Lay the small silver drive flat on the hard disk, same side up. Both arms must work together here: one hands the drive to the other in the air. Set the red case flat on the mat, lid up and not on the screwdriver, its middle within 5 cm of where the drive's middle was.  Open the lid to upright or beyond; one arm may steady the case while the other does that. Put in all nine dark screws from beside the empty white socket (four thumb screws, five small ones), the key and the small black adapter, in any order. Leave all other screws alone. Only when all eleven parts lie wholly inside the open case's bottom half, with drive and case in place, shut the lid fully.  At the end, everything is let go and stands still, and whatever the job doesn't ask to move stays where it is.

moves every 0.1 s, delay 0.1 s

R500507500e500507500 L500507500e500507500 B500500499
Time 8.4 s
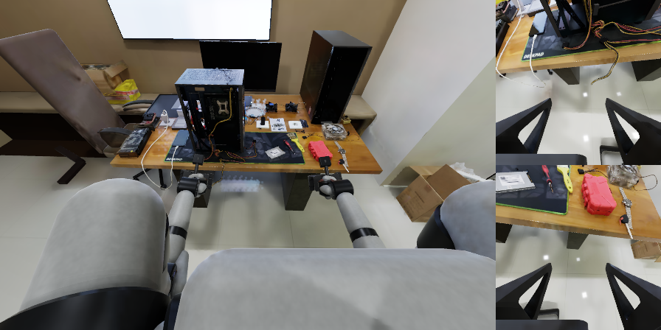C546 R585662381513568573598481500089e575607265 L442660381487567573598520499089e455606264

R501512501e500514500 L501516499e500514500
R502519501e500519500 L501522499e501519500
R501519501e500521500 L501523498e500522499
R500520501e500524500 L501523499e500524499
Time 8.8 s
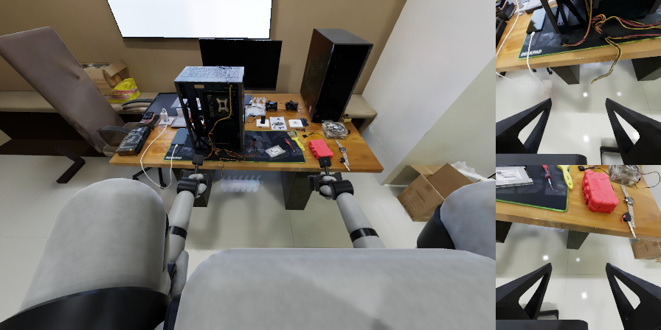C546 R587662381514567573598480499089e574606265 L443660383488567573598520498089e454605266

R500521500e500523500 L501523499e500523500
R500520501e500522500 L501524499e500522500
R501514501e500516501 L501517499e501516500
R501508501e500510500 L501512499e501510500
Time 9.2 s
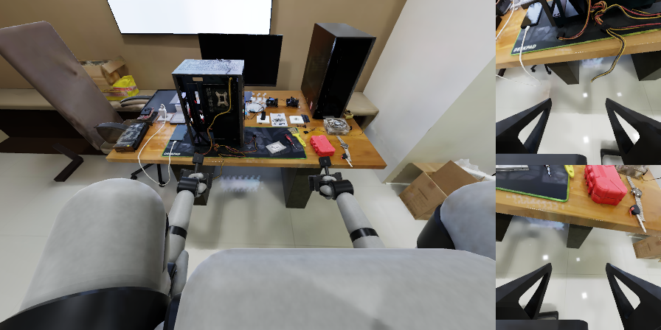C546 R587658380514567573598480499089e575602264 L444655381488567574598520498089e455601264

R501503501e500506500 L501507499e500506500
R501501501e500505500 L501506499e500505499
R500501502e500506500 L501507498e500506499
R499503501e500507500 L501506499e500507499
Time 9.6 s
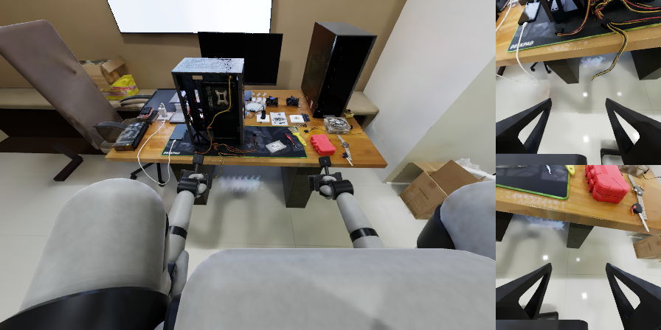C546 R587658380514567573598480499089e575602264 L444656381488567573598520498089e455602264

R500504501e500507500 L501506499e500507499
R501503501e500505500 L501505499e500505499
R500502501e500505500 L501505499e500505499
R500502501e500506500 L501505499e499506500
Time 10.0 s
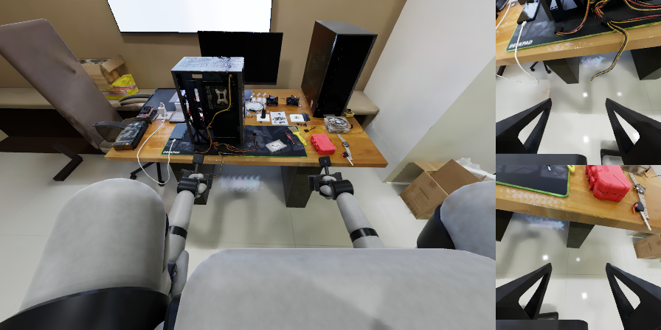C546 R587661381515567573598480499089e574605265 L443658382488567573598520498089e455604266

R500502502e500507500 L501506499e499507499
R500504501e500507500 L501507499e500507499
R500502501e500505500 L501506499e500506500
R500501501e500505500 L501505499e500506499
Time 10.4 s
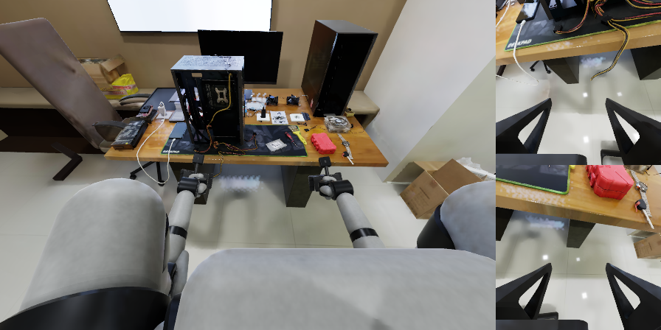C546 R587661381515567573598480499089e574605265 L443658383488567573598520498089e455604266

R500501502e500506500 L501506499e499506499
R500504501e500506500 L501506499e499506500
R500502501e500504500 L501505499e500504499
Re500503500 L501504499e500504499
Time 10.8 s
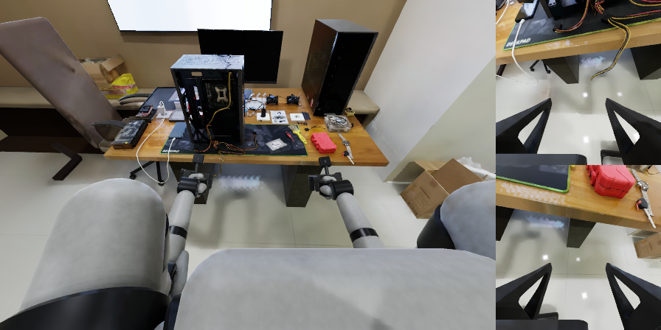C546 R590662382514567573598480499089e579606266 L447659383488567573598520498089e458605266

R500498502e500503500 L501503499e500504499
R500499501e500503500 L501503498e499503499
Re500503500 L501503499e499503499
L500503499
L500502499
L500502499
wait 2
R497499497499494499500 L510500492499505500500
R495497494498488499500 L520498484497510500500
R496496488496481497500 L534498471495517500500
R493499482494477497500 L540497464494522500500
R492498480493475496500 L543498459493524501500
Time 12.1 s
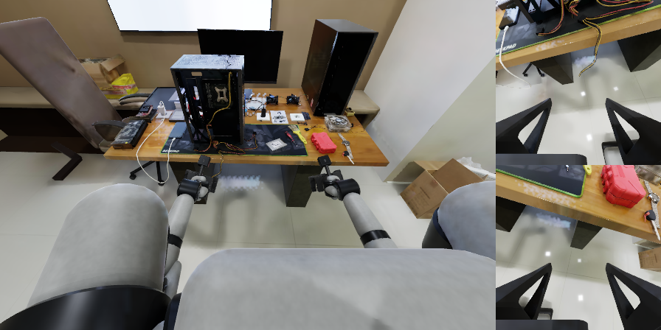C546 R588659381504568573597479514089e584604264 L454657378497569573597521485089e454605261

R493497480493474496500 L542498458492524501500
R492496481494473496500 L544496459493524501500
R494494483495473496500 L543495460493524501500
R493491485495473496500 L543495459493524501500
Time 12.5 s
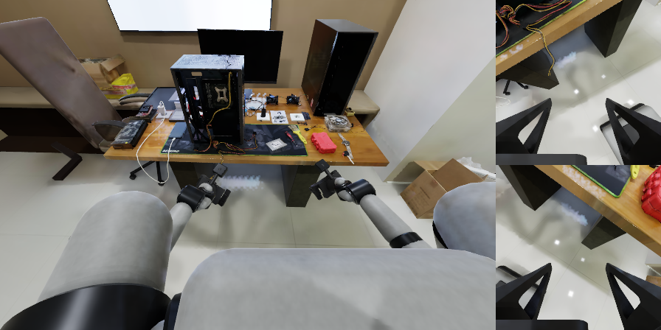C546 R583659373481575563584480550089e599597259 L473654362520575563585518451089e442601252

R493491485495473496500 L542494459493524501500
R493491484495473495500 L542493460493524501500
R494492484495474495500 L541491463494524502500
R493491484495474496500 L540490465495524502500
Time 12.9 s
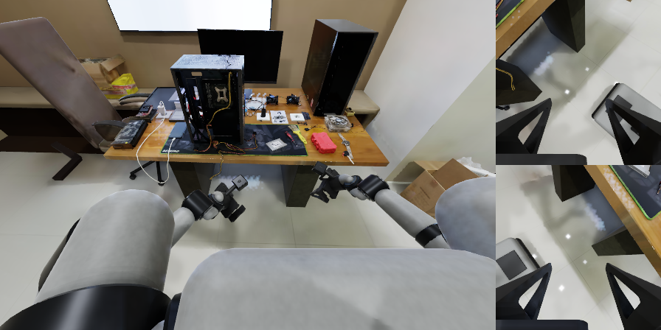C546 R577655366462580546558483580089e609587260 L493653344540581543563510423089e433594251

R494492484495474496500 L541490464495524501500
R495493484494474496500 L539490466495523501500
R495494484494474496500 L539489468496523501500e497482527
R494492485495474496500 L531490477497518500500e500485525
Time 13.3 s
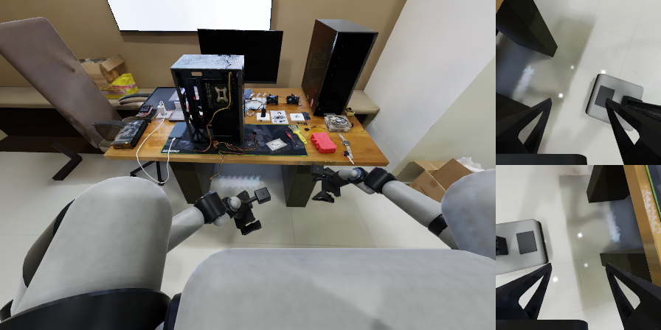C546 R572651359451584522523488597089e614579264 L511650328550584520533503406089e430587258

R494492485495474496500 L521493486498513501500
R494492485495474497500 L509497496500506501500
R492492487495475497500 L506498498
R492494490496480498500
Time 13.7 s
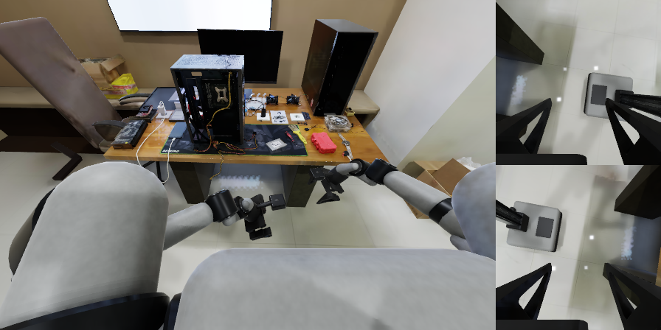C546 R569648351452588494480496598089e613575270 L521646320553585507514500401089e430583265

R493495492498485499500 Le498495506
R497499496499492499500 Le498495506
R499501498 L499500502
hold
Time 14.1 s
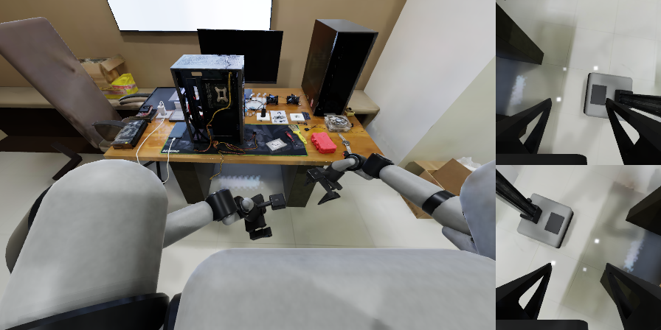C546 R566646349455588483463499593089e612574273 L521646320552585507513499401089e430582266

R501501499
R501501499
hold
R501502499
R501502499 L500502499
L501502498
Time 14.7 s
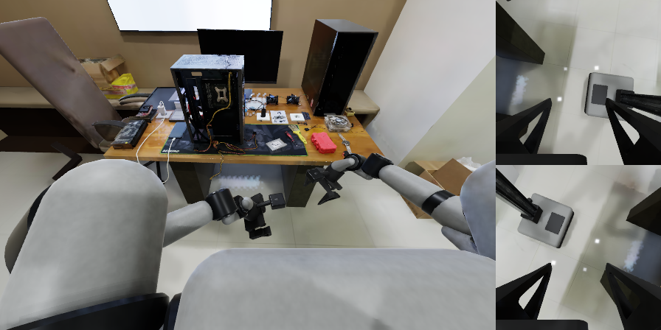C546 R566646348455588483463499593089e612574273 L521646320552585507514500401089e430581266

hold
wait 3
B505500501
B510499502
B515499503
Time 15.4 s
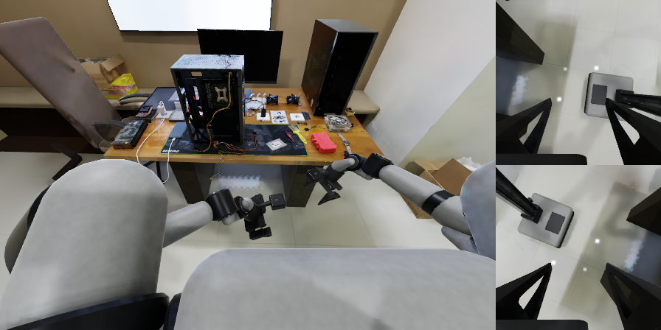C546 R566646349455588483463499593089e612574274 L521646320552585507514500401089e430581267

B518498503
B519498504
B519498504
B519498504
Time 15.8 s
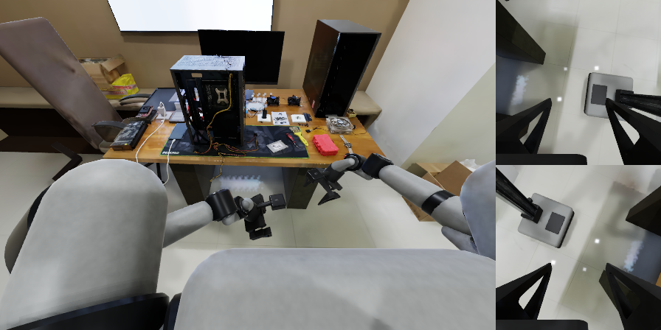C546 R563640350456588483463499593089e608568276 L517641322552585507514500401089e426576268

B519497504
B519497504
B519497504
B519497503
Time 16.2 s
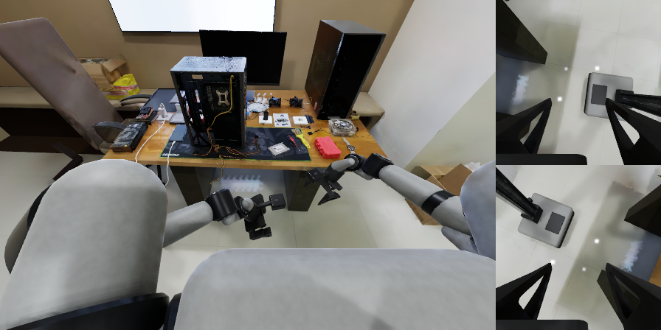C546 R564643347456588482462499593089e610571273 L519644319552585507514500401089e428579265

B519497503
B519497504
B519498504
B519498504
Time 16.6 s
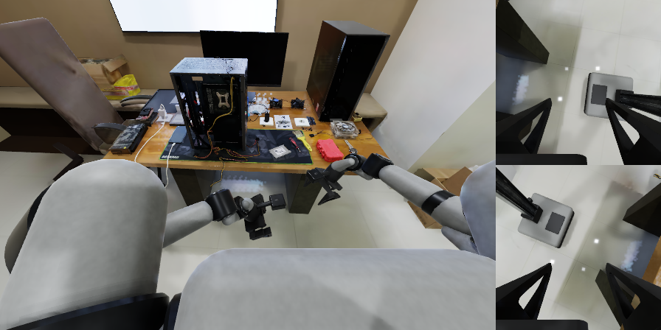C546 R563646348455588483463499593089e609574273 L518646319552585507514500401089e427581266

B520498504
B520497504
B520497504
B519497503
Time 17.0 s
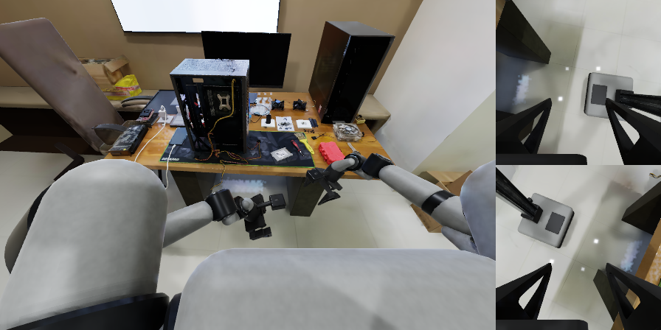C546 R564644349456588483462499593089e609571274 L518644321552585507514500401089e427579267

B519497503
B519497504
B519497504
B519497504
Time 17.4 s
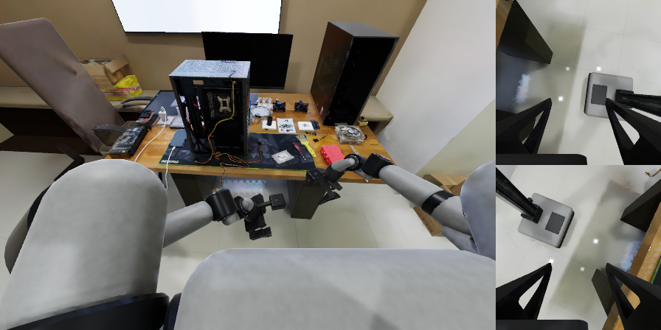C546 R561645348456588482462499593089e607572274 L516645320552585507514500401089e425580266

B519498504
B519498504
B519498504
B519497504
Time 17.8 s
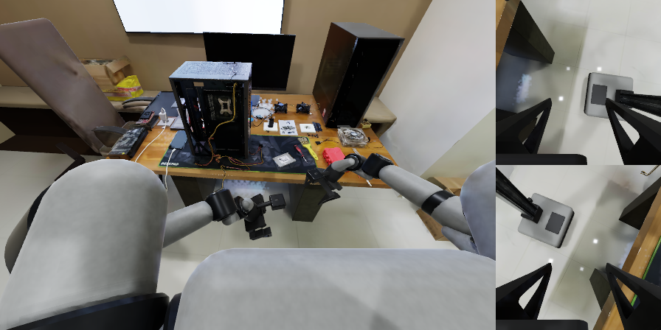C546 R563646349455588483463499593089e609573274 L518646320552585507514500401089e427581267

B519497504
B519497504
B519497504
B519497503
